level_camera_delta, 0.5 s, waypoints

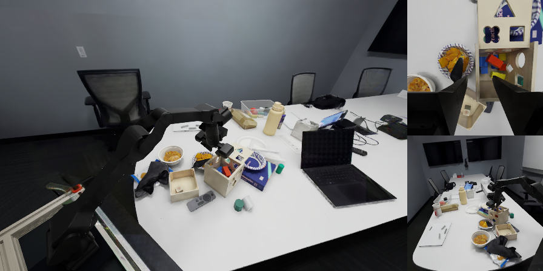R 68 467 505, 18 97 19, 73 0 -69, 47. Camera 643, 2 59 81, 100 -3 0

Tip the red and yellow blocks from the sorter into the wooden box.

R496509501498499502496
